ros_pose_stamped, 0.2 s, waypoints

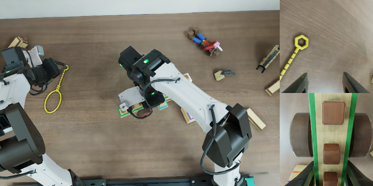R 284 -9 141, -3 -3 -100, 93 36 -4, 31. L 440 323 90, 56 -39 -73, 25 -76 60, 38. Camera 29 31 896, 35 -1 -94, -3 -100 0
right_pose: {position: {x: 0.2844, y: -0.0094, z: 0.1411}, orientation: {x: -0.563, y: -0.826, z: 0.021, w: 0.002}}
right_gripper: {position: 0.0310}
left_pose: {position: {x: 0.4395, y: 0.3231, z: 0.0896}, orientation: {x: 0.907, y: 0.212, z: 0.243, w: 0.272}}
left_gripper: {position: 0.0381}

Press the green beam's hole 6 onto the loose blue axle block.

right_pose: {position: {x: 0.2687, y: 0.0225, z: 0.1607}, orientation: {x: -0.569, y: -0.823, z: -0.006, w: -0.007}}
right_gripper: {position: 0.0000}
left_pose: {position: {x: 0.4548, y: 0.3664, z: 0.0836}, orientation: {x: 0.904, y: 0.259, z: 0.252, w: 0.229}}
left_gripper: {position: 0.0377}
